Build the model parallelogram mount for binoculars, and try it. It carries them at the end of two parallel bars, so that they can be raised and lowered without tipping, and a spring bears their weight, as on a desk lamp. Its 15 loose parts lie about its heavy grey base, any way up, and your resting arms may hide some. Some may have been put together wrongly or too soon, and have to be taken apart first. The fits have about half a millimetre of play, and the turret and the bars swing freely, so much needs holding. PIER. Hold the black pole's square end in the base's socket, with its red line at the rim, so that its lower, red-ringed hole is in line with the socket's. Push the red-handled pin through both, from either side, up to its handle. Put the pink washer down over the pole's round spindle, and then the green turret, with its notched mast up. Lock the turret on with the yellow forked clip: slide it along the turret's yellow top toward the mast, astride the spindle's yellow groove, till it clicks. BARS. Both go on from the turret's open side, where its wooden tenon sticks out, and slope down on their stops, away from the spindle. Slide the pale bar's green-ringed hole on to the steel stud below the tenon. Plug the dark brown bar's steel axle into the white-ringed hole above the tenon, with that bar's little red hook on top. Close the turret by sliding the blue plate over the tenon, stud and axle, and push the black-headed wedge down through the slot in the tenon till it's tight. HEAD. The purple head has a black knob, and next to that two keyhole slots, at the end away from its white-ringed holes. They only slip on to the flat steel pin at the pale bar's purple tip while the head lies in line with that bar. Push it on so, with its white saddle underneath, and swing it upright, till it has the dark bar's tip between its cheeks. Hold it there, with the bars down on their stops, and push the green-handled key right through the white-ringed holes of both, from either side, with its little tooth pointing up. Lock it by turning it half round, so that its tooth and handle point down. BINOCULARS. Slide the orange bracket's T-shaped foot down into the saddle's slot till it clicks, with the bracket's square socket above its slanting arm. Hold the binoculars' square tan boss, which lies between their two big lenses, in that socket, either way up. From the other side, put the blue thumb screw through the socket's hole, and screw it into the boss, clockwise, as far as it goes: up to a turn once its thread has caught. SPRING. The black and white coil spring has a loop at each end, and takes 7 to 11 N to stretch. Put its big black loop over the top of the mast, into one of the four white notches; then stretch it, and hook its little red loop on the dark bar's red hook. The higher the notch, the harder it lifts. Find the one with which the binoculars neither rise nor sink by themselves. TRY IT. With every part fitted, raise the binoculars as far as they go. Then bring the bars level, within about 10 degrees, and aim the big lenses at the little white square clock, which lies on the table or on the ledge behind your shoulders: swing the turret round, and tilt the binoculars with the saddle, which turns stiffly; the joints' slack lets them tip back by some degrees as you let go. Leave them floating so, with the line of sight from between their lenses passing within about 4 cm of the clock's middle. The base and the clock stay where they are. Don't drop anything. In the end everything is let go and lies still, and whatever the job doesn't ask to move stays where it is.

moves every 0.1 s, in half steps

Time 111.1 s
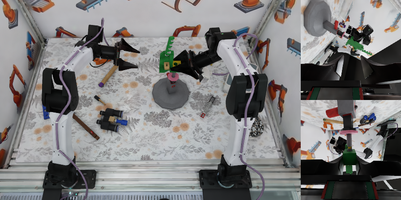C561 R523686394418557495502494400035 L490686404598520500517416551059

R501490496
R500496497
hold
hold
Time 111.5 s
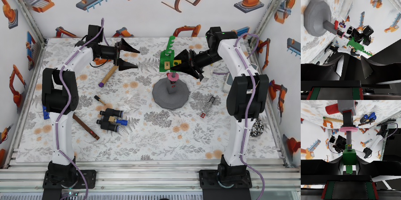C561 R523684393417556496503496400035 L490686404598520500517416551059

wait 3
R499506502
R499510502
R499514502498500499490
R499516502
R499512502
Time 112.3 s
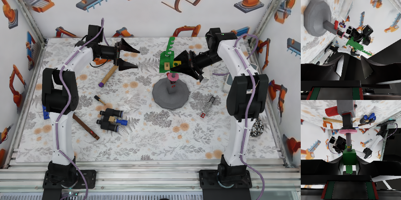C561 R523685393417556495503496400035 L490686404598520500517416551059

R498510503
R498506503
R499504502
R499506502
R499506502
R499506502
R499504502
R499504502
R499504502
R499504502
R499504502
R499504502
R500492500
R501480498
